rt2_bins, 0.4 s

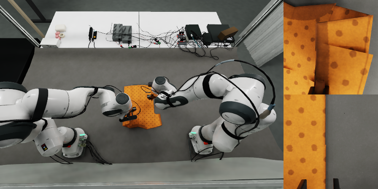R 307 -140 72, 0 1 -100, 4 -100 -1, 34. L 176 83 127, 3 0 -100, -19 98 -1, 13. Camera -63 -5 1060, 39 -2 -92, -2 -100 2

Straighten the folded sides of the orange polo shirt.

0 128 128 128 129 128 128 159 129 78 116 127 129 128 255
